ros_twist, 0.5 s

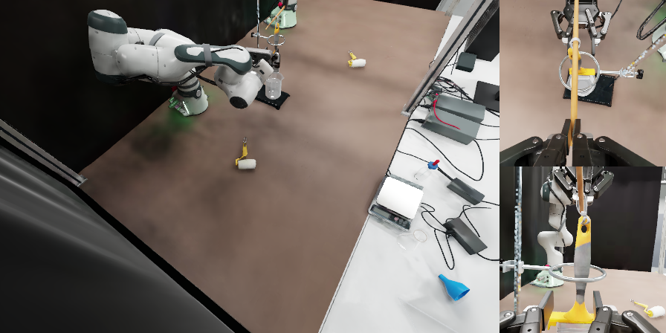R 346 -288 298, -18 98 2, 98 18 4, 48. L 324 -143 429, 6 -30 -95, -98 -18 0, 6. Camera 844 -1138 868, -35 42 -84, 83 56 -6

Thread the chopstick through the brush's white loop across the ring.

right_twist: {linear: {x: 0.022, y: -0.114, z: 0.000}, angular: {x: 0.01, y: 0.01, z: 0.00}}
right_gripper: {position: 0.048}
left_twist: {linear: {x: -0.001, y: 0.002, z: -0.050}, angular: {x: 0.06, y: 0.02, z: 0.00}}
left_gripper: {position: 0.000}
